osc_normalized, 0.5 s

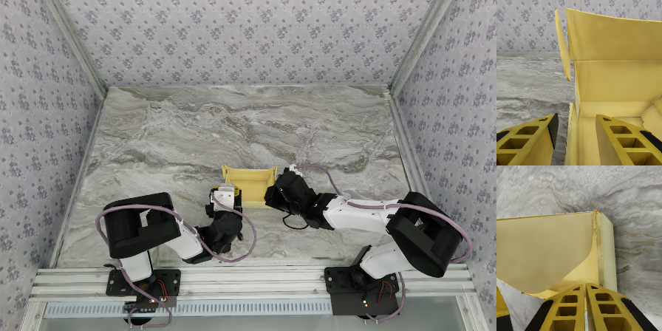R 245 -58 55, 55 45 -70, -7 -81 -58, 0. L 247 72 93, 99 -7 -15, -7 -100 2, 33. Camera -186 15 942, 52 -1 -86, -1 -100 0

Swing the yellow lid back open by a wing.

[0.002, 0.004, 0.003, 0.000, 0.000, 0.000, 1.00, 0.044, -0.016, 0.000, -0.008, 0.002, 0.018, 0.26]
